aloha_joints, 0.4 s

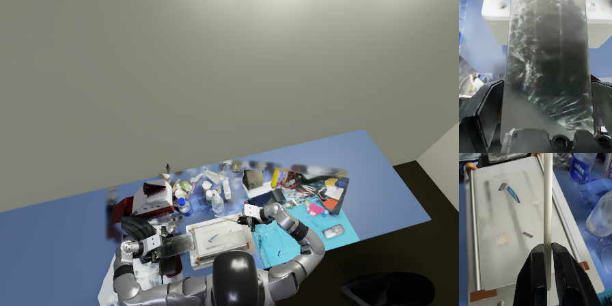R joints -49 -55 25 -22 44 51 53, 251 -32 158, 4 79 -61, 100 -7 -3, 7. L joints 24 95 2 20 -54 -31 -78, 179 276 106, 15 -67 -73, -98 -19 -2, 72. Camera -87 11 1150, 56 -2 -82, -6 -100 -2
[0.417, 1.664, 0.029, 0.349, -0.945, -0.543, -1.365, 0.89, -0.853, -0.962, 0.431, -0.382, 0.764, 0.887, 0.931, 0.08]

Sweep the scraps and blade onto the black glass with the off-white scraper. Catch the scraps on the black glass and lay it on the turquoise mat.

[0.419, 1.696, -0.022, 0.357, -0.984, -0.579, -1.349, 0.73, -0.892, -0.927, 0.459, -0.340, 0.738, 0.851, 0.962, 0.00]
